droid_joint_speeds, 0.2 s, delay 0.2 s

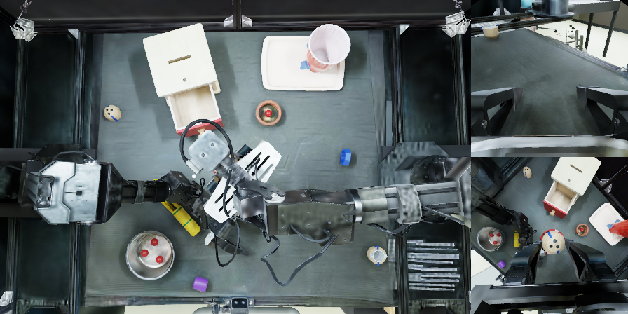R joints 5 12 -14 -22 73 51, 32 20 244, 34 34 -87, 73 -68 2, 47. L joints -3 37 30 39 -61 -15, -153 -43 26, -61 -77 -19, -79 62 1, 63. Camera 3 -6 849, 8 1 -100, 0 -100 -1

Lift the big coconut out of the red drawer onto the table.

[0.27, -0.24, 0.30, 0.01, -0.06, -0.05, 0.94, 0.00, -0.01, 0.01, 0.00, 0.01, 0.01, 0.00]
